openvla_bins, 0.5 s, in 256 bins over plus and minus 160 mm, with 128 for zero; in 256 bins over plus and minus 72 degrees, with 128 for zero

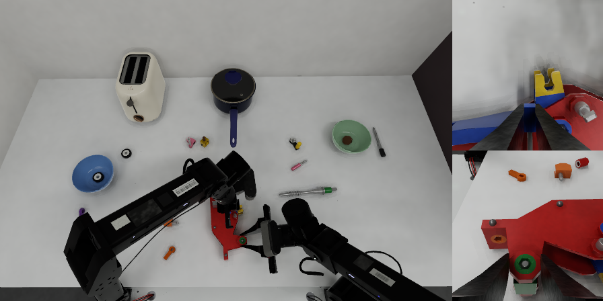R 51 251 711, -86 25 43, -4 -89 45, 26. L 18 151 750, 26 41 87, 7 89 -44, 8. Camera 805, -1 -44 -90

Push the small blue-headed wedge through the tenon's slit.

128 128 128 128 128 128 0 124 130 128 128 127 127 0
